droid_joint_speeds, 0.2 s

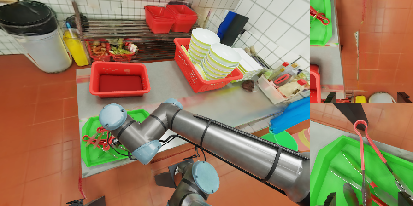R joints 120 -100 128 -114 -101 12, 265 -47 148, 5 -19 -98, -32 93 -19, 88. L joints 73 -126 111 -102 -82 -16, 373 362 435, 47 0 -88, -1 100 -1, 87. Camera 82 0 776, 47 -31 -83, -32 -93 17

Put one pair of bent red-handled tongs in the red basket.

[0.06, -0.04, 0.11, -0.07, -0.07, 0.01, 0.00, 0.00, 0.00, 0.00, 0.00, 0.00, 0.00, 0.00]
